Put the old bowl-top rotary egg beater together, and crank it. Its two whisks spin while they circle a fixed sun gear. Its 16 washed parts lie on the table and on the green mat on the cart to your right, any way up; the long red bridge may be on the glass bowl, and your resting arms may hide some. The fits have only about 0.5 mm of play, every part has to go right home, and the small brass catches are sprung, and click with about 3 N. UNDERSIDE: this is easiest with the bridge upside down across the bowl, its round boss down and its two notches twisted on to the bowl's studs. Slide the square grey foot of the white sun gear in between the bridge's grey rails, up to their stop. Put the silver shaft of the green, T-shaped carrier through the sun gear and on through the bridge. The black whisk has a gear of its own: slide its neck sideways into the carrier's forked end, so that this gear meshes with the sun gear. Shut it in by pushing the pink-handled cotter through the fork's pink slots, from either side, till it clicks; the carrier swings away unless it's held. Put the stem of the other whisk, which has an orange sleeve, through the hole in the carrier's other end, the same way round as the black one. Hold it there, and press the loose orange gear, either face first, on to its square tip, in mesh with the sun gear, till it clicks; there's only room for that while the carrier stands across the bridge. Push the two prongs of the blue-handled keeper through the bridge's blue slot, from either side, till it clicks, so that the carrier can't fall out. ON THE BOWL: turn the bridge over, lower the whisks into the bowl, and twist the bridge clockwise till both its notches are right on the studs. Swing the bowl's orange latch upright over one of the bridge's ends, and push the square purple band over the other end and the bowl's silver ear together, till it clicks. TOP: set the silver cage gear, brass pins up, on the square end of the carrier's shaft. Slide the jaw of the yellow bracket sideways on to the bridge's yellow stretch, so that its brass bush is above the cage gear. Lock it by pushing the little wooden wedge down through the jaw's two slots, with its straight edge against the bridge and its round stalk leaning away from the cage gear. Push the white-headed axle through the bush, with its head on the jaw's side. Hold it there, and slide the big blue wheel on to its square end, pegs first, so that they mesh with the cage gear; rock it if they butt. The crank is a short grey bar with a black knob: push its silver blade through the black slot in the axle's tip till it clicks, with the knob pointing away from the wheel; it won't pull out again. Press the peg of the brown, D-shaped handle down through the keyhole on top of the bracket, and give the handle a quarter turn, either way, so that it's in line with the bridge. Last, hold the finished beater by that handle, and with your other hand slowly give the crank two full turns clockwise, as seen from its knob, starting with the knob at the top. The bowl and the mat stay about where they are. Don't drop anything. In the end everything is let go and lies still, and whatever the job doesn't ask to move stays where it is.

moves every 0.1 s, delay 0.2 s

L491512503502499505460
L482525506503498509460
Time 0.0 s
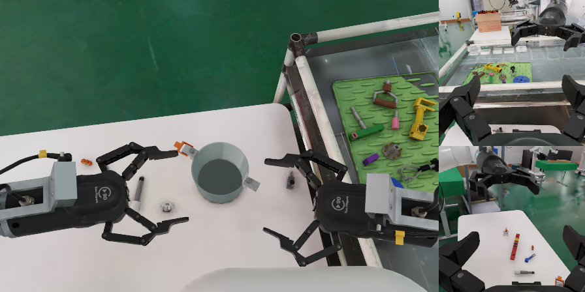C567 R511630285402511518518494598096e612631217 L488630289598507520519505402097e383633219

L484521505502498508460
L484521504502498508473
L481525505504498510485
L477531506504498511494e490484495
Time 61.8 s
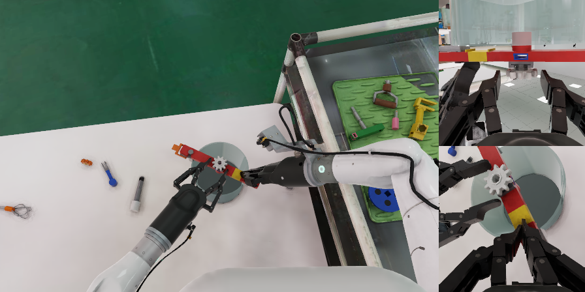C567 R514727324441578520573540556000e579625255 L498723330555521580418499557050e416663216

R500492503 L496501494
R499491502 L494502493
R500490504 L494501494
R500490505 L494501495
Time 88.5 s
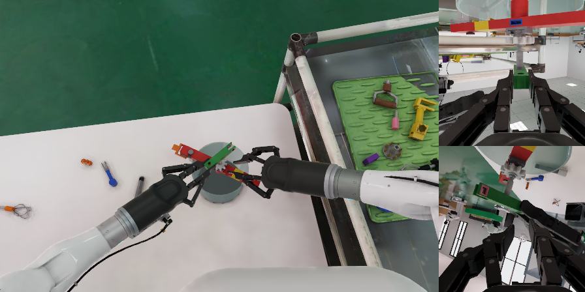C567 R506704322420552531480526406019e594632241 L493713328572526564433500575018e400645230

L501507500
L501506500
L500507499
L500508500
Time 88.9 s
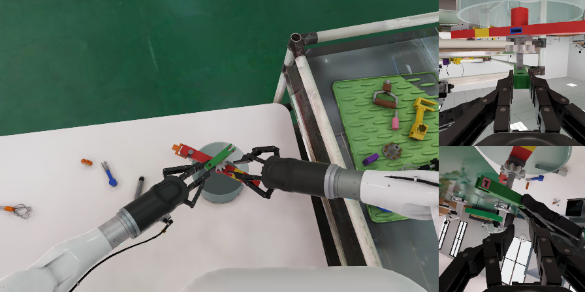C567 R506704322420552531480526406019e594632241 L493716328572526564434500575018e402647230

L501507500
L501507500
L501507500
L501507500
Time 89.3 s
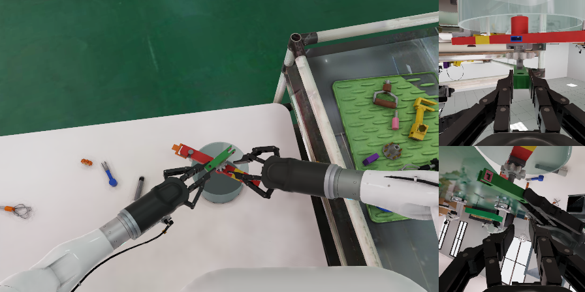C567 R506704322420552531480526406019e594632241 L493718328572526564434500575018e405649230

L501506500
L501507500
L501507500
L501504499
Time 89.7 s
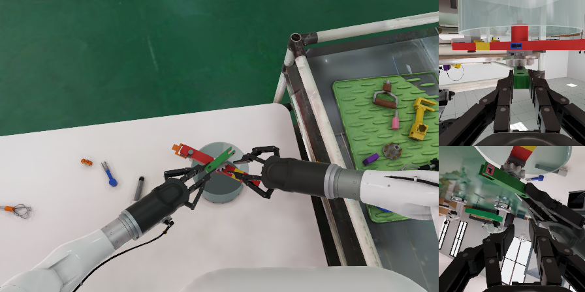C567 R506704322420552531480526406019e594632241 L493720328572526564434500575018e407650231

L500502499
hold
hold
hold
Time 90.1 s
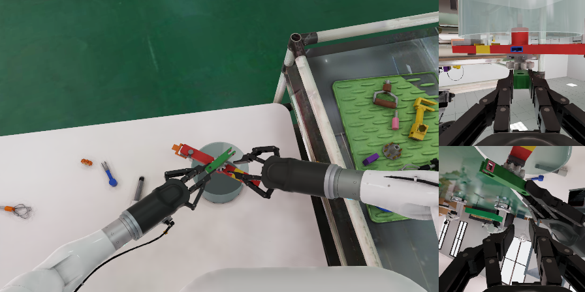C567 R506704322420552531480526406019e594632241 L494721328572526564434500575018e409652231

hold
hold
L500501500500500500514
L500501500500500500511
L500501500500500500510
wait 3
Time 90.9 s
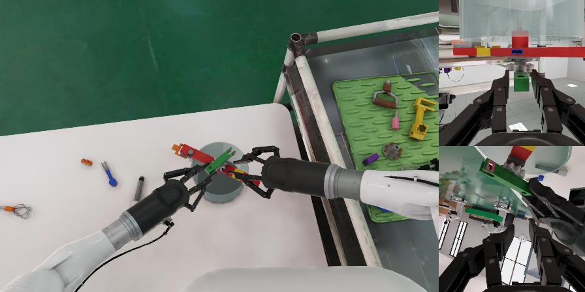C567 R506704322420552531480526406019e594632241 L493722328572526564434500575028e409652231

hold
L496498497
L493497494
L490498494
L492499498
L493499498
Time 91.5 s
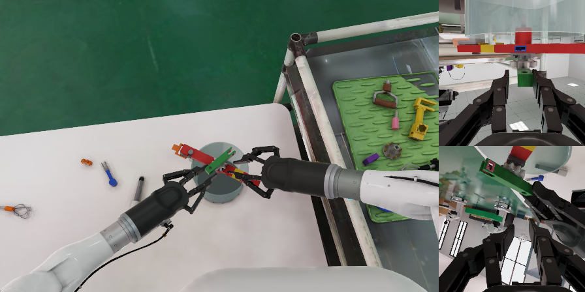C567 R506704322420552531480526406019e594632241 L493721326573526564434500575028e407651230

L493498497
L491499497
L492499497
L493499498
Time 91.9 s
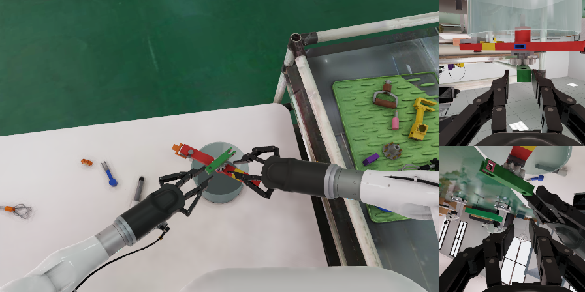C567 R506704322420552531480526406019e594632241 L490720324573526564434500575028e404650228

L495499499
L497499501
L498500501
L498500501
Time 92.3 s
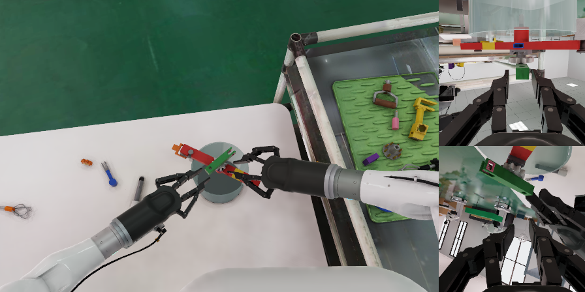C567 R506704322420552531480526406019e594632241 L489720323572526564434500575028e403650227

L498500501
L498500501
L498501501
hold
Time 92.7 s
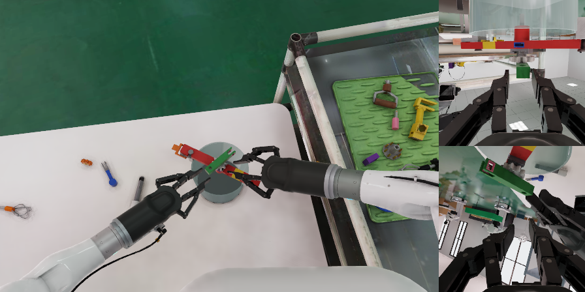C567 R506704322420552531480526406019e594632241 L489720323572526564434500575028e403650227

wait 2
R503486496502499501500
R507473491504499501500
R509467498511500501506
R509469506517500500506
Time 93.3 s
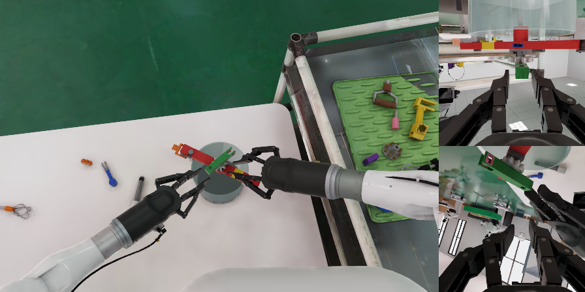C567 R505700321419550531481527406019e596631240 L489720323572526564434500575028e403650227

R512471510518501500500
R515470512518503501500
R522473515518505500500
R525475515518506500500
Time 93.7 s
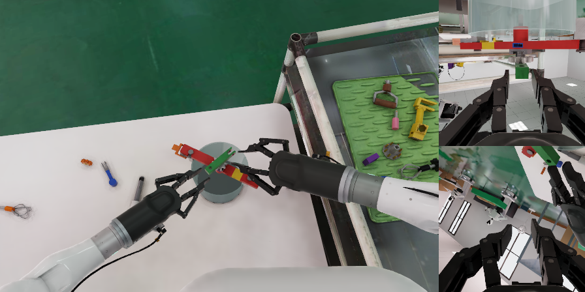C567 R509685324419539543480551417025e605632229 L489720323572526564434500575028e403650227

R528479516517507499500
R530483516515508499500
R521490510509505499500
R522493511509506499500
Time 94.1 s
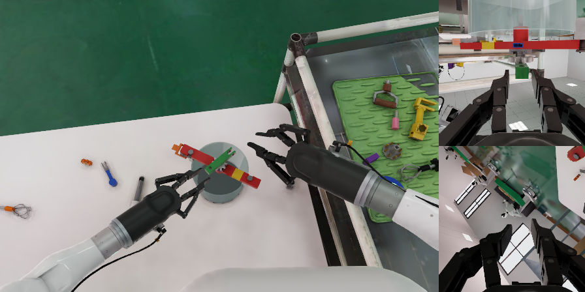C567 R519675331423526559474571435025e608636220 L489720323572526564434500575028e403650227

R528491514512508498500
R523496511508508499500
R522498510508508499500
R527497513510510498500
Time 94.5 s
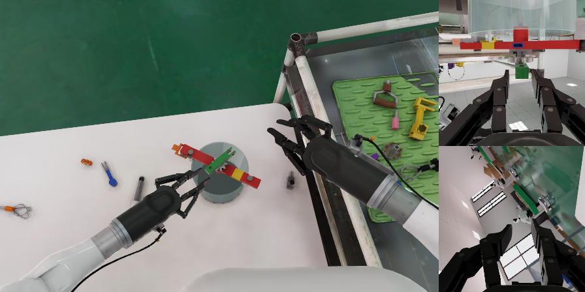C567 R528672335429520568471579446025e608640214 L489720323572526564434500575028e403650227

R525500512507509499500
R524501511507509498500
R529499513508511497500
R525501511506509498500
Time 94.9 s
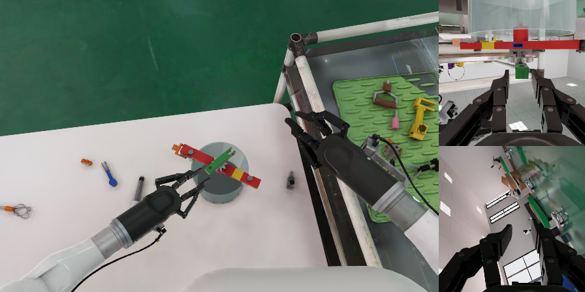C567 R538670340438513578469587461025e606645208 L489720323572526564434500575028e403650227

R524501511506509498500
R530500513506512497500
R527503511505511498500
R526503510504510496500
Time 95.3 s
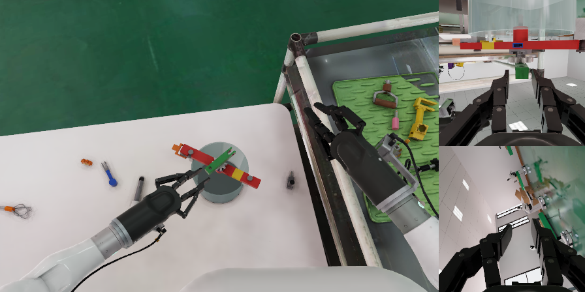C567 R549670346450507587469592475025e601651204 L489720323572526564434500575028e403650227

R530503512504512496500e486512494
R529502511504511496500
R528506510502511497500
R532509511501512495500
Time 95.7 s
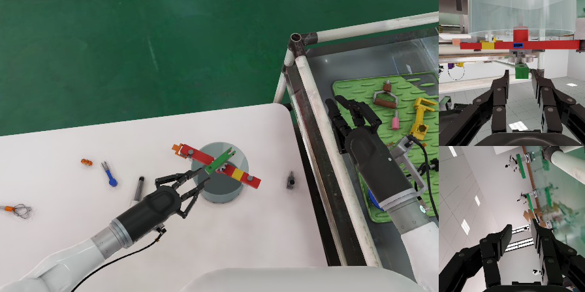C567 R562670351466502594472595488025e595657200 L489720323572526564434500575028e403650227

R530509511500512495500
R528512510498511495500
R529516510497511495500
R529517509497511494500
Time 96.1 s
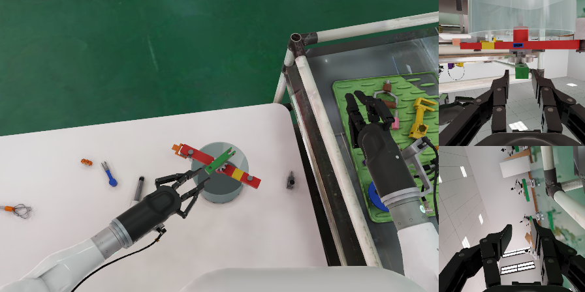C567 R573673356481503598477597492025e590660200 L489720323572526564434500575028e403650227

R527518509495510495500
R529519509492510495500
R529518509492509494500
R532517507490508493500
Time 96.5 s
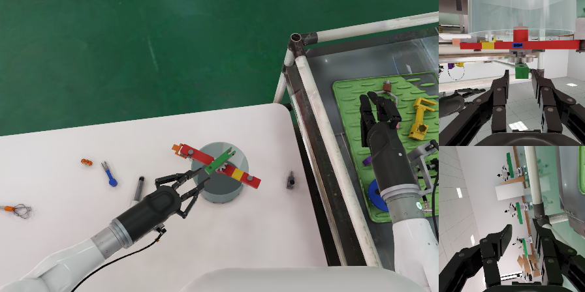C567 R585681359496511599483598489025e588661202 L489720323572526564434500575028e403650227

R532519506488507494500
R530512504490505494500
R533511502488504495500
R533515499483504495500
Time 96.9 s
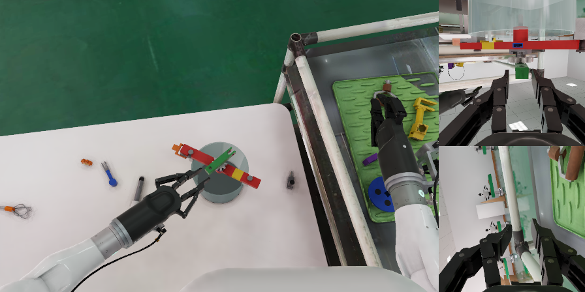C567 R596689362507525597489596476025e598651210 L489720323572526564434500575028e403650227

R539509493481503495500
R538505488482502496500
R535502479482501496500
R530501472482500497500
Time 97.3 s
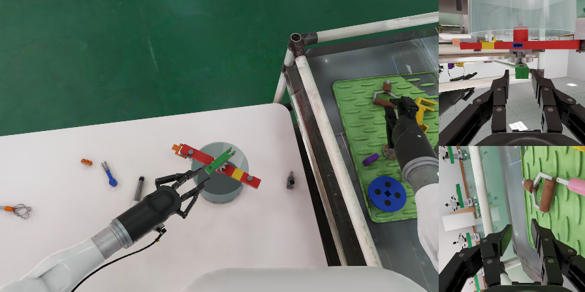C567 R606695361512546588494589454025e610632220 L489720323572526564434500575028e403650227

R520498481489500499500
R516498479491500500500
R514503470489497498500
R517501466489498499500
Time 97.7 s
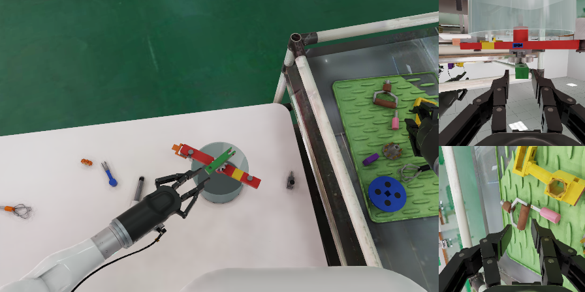C567 R616696353513563577499577437025e617614224 L489720323572526564434500575028e403650227

R516502465489497499500
R512504464489496498500
R513504463490496498500
R508504474494497499500
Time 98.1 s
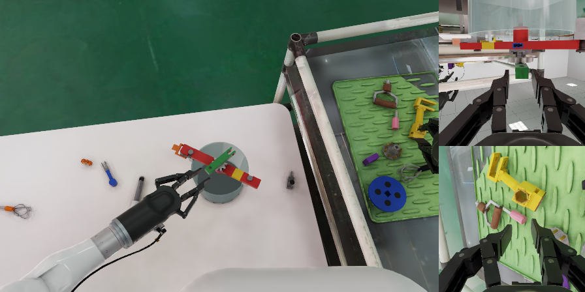C567 R620697340511574567506566426025e620606220 L489720323572526564434500575028e403650227

R505505477495498499500
R503508476494495498500
R503508475494495498500
R505507479495498499500
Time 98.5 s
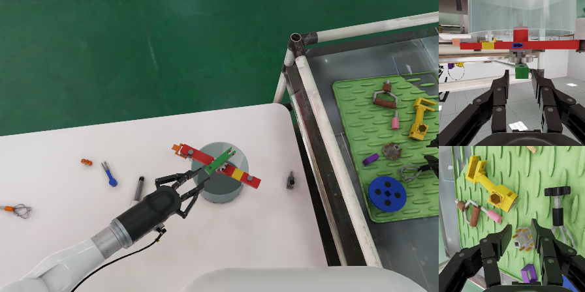C567 R623699330509579560513559420025e622603216 L489720323572526564434500575028e403650227

R502505484496498499500
R501507490497498499500
R501509494
R500510495498499499500
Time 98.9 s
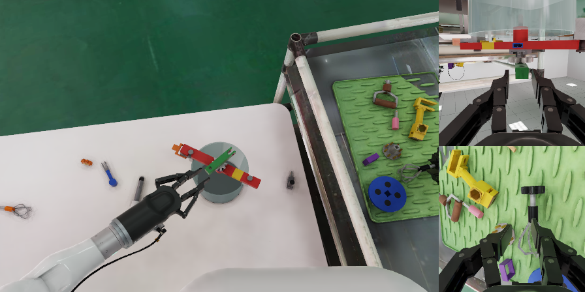C567 R624701323508582556518554418025e623602214 L489720323572526564434500575028e403650227

R499510495
R499509496499498499500
R500510495498498499500
R500508496
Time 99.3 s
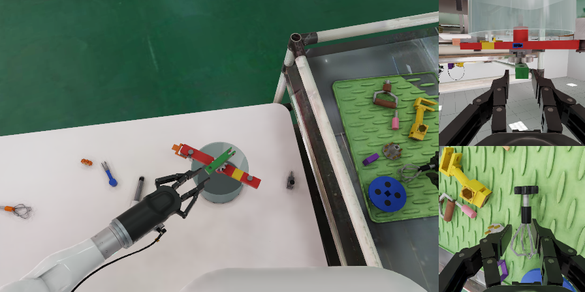C567 R624704322508583555520553417025e622603214 L489720323572526564434500575028e403650227

R499505498
R498504498
R499503498
R500503498
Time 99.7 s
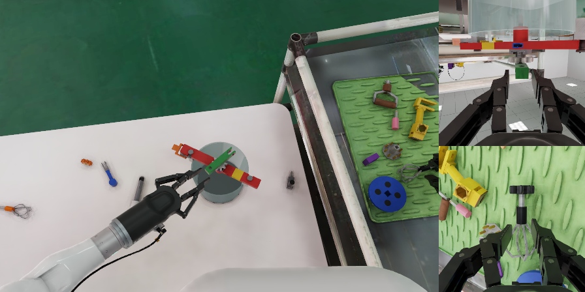C567 R624706321508584554521552417025e622603215 L489720323572526564434500575028e403650227

R500503498
R500502498
R500501498
hold
hold
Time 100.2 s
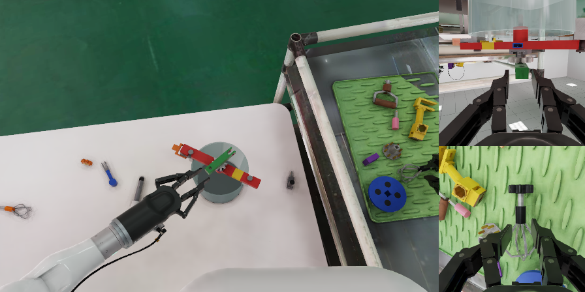C567 R624706321508584554521551417025e622603215 L489720323572526564434500575028e403650227

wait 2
R502503501500500499500
R504505503500500498500
R502507506
R500507508
R500507507
R499505504
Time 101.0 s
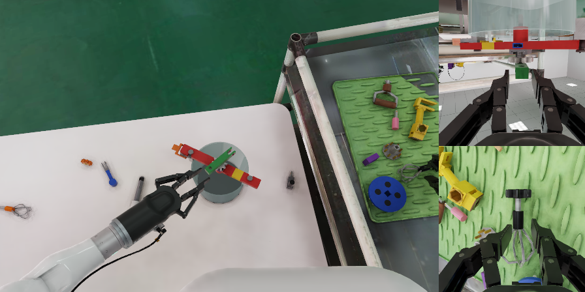C567 R625708322510584553522551417025e622604216 L489720323572526564434500575028e403650227

R499504504
R499505505
R499506505
R498506505
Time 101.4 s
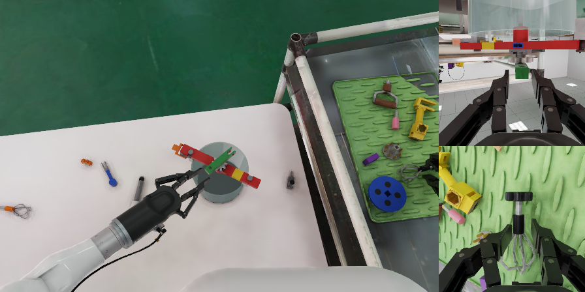C567 R626710323510584553522550417025e621605218 L489720323572526564434500575028e403650227

R499503504
R499501503
R499500502501499500475
R499499502501499500475
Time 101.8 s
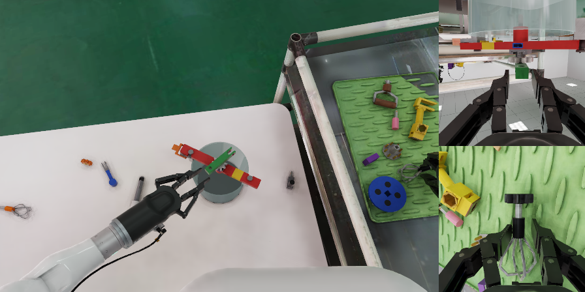C567 R626712324510584553522550417025e620606219 L489720323572526564434500575028e403650227

R499500500500500500485
R500501499500501500487
R500500499500500500487
R500500500500499500487
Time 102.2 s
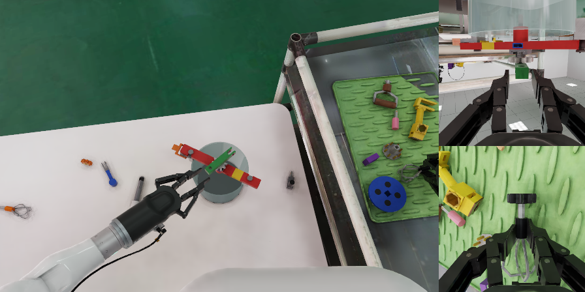C567 R626712325510583554522551417014e620607219 L489720323572526564434500575028e403650227

hold
hold
hold
hold
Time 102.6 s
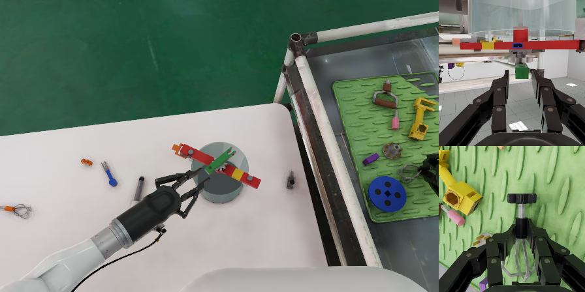C567 R626712325509583554523551417014e620606219 L489720323572526564434500575028e403650227

R498486502501501502490 L489496491
R496471503502502503490 L479493481
R484463513504506509490 L479485490496499505471
R487475513504505507490 L491483498495499505471
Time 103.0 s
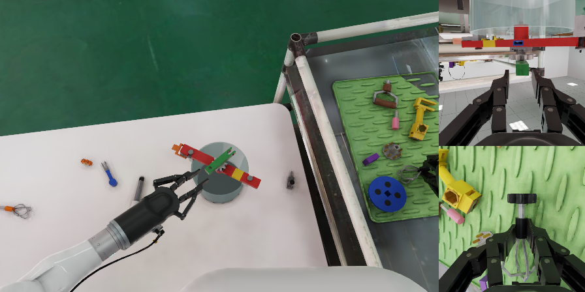C567 R625710324509584554521551417014e621606218 L486719321572526564434499575028e400647226

R479478514504505509490 L494467509494499508482
R473480515504505511490 L495479516492500511500
R467478520505504512490 L498480526494500510500
R467481518504504511490 L500491527494501510500
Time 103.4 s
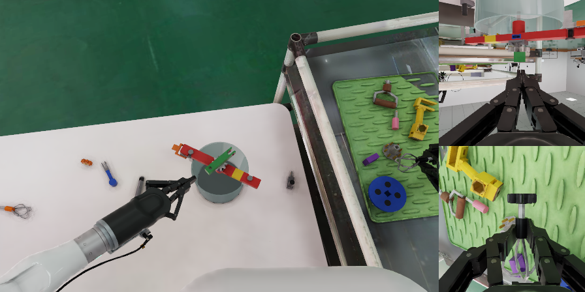C567 R616700329501582557505557418014e621604218 L483710321568540561433500574000e387633226

R478487513503502506490 L503493516496501506500
R478487513502501506490 L505497517497501506500
R473486515502503508490 L506509517494500508500
R465482518503503510490 L508506526495499510500
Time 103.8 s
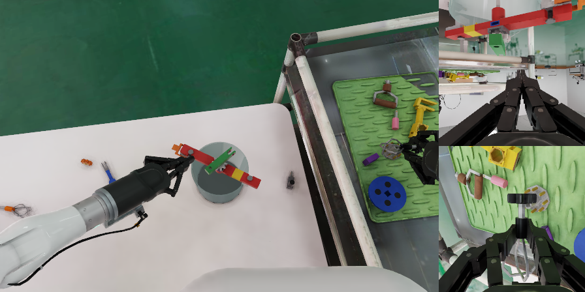C567 R607696332495580560496559420014e620604219 L482708328564550558433499574000e387621236

R476488512503501506490 L507502517498500506500
R478488512502501506490 L505510511497500505500
R473486514502502508490 L502521510495500507500
R465483517503503511490 L507520514495501508500
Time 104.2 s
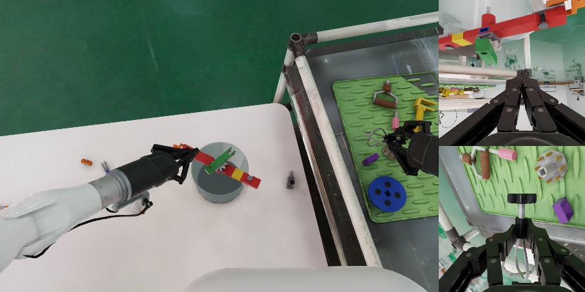C567 R597692337489578561486560421014e619604222 L483712335558560555432498573000e395613247

R477488512502501507490 L508510508497501505500
R477489512502501506490 L506508504
R472487514502503508490 L502514501499500501500
R463484516503502510490 L501521499498500502500
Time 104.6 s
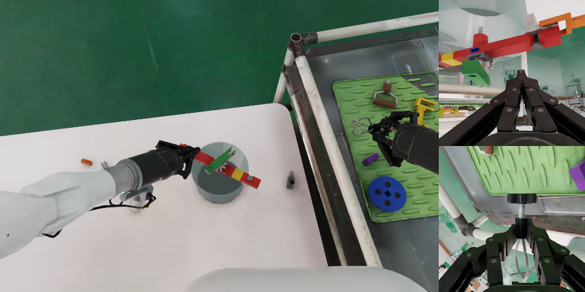C567 R587688341483576563476559423014e618605224 L484719339552568552432496573000e405608256

R476489512502500506490 L504514496
R477491511501501506490 L504505497
R472489513501503508490 L502501498
R464486516502502510490 L502501498
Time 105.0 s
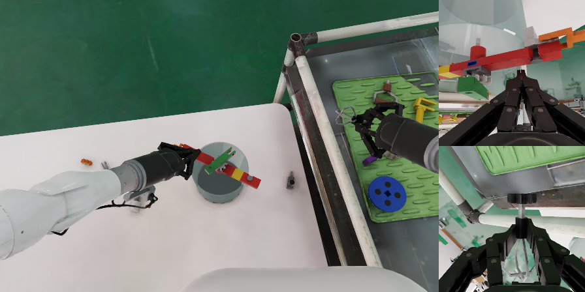C567 R576684345477573565467557425014e616606227 L484724340551570551432496573000e409610258

R476489511502500506490 L502501498
R476492510501501507490 L502501498
R470493512501503509490 L502501498
R461492515502503511490
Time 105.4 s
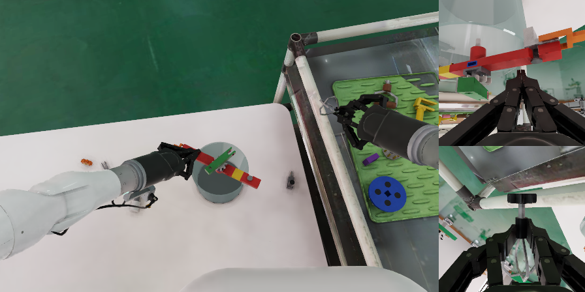C567 R566681348471569566459553426014e614608230 L484724340551570551432496573000e409610258

R475494510502501506490
R476499508501501506490
R470501509500502509490
R461504510500502511490
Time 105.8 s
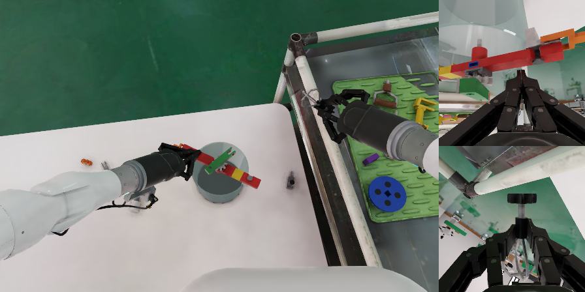C567 R555680352466566567450548428014e612611233 L484724340551570551432496573000e409610258

R475501508501501507490
R476503506501501507490
R471505507501503510490
R462508506500503511490
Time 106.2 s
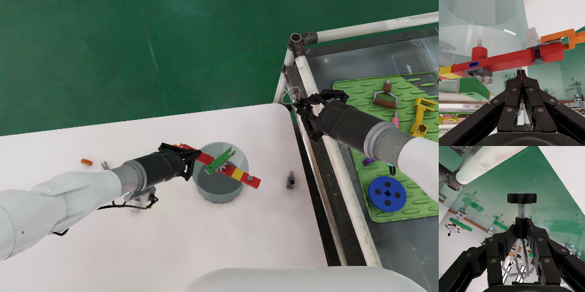C567 R544682354460562568443541429014e609615236 L485724340551570551432496573000e409610258

R474504503501501506490e494507505
R475504503502501507490
R472509503501502510490
R466514501500502512490
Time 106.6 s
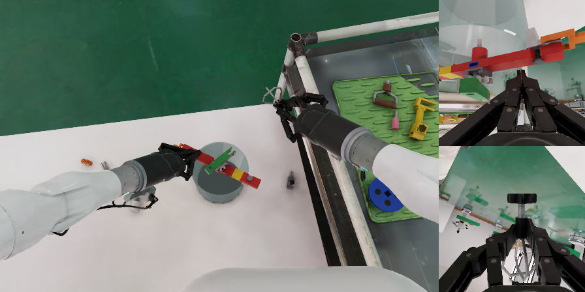C567 R533685355456557569435533431014e605621237 L485724339551570551432496573000e409610258

R469518499501504513490
R474522498502505514490
R479524496502504511490
R487526496502506511490
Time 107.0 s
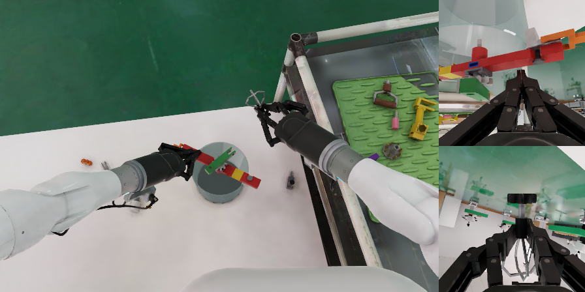C567 R521692355450548572427522435014e602630235 L485724339551570551432496573000e409610258

R490527495503507512490
R494529492502506510490
R494526491502506510490
R496518493504506509490
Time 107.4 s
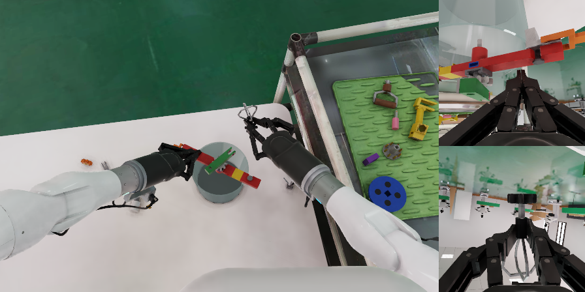C567 R516704352450539577419510442014e597641230 L485724339551570551432496573000e409610258

R495518491504505507490
R495515492503504506490
R497506497502502503490
R495503497501500501490
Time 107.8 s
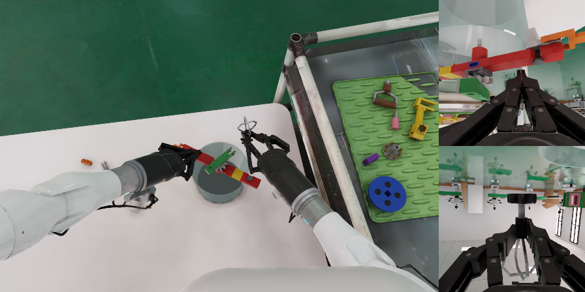C567 R516714348452530583414501450014e591648228 L485724339551570551432496573000e409610258

R495501498502501501490
R494503496
R494503496501501502490
R497500499
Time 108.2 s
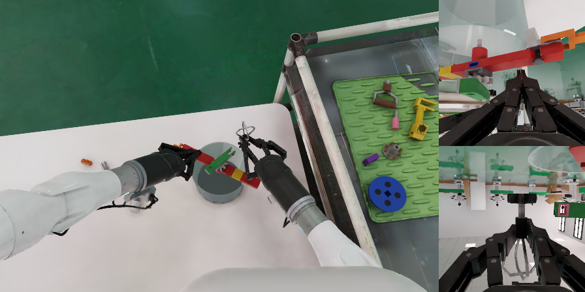C567 R514716346452529583413501450014e589651226 L485724339551570551432496573000e409610258

R496501498
R495503497501500501490
R497501499
hold
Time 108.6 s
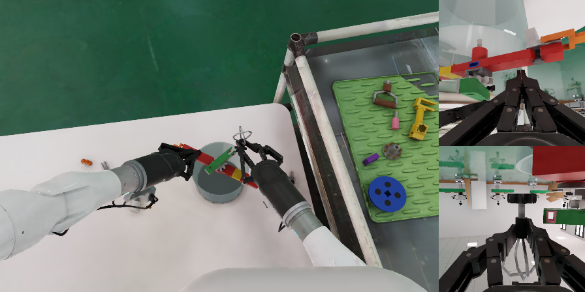C567 R512717345453527584413499451014e587653225 L485724339551570551432496573000e409610258

R499497501
R500498501
R500498502
R500498501
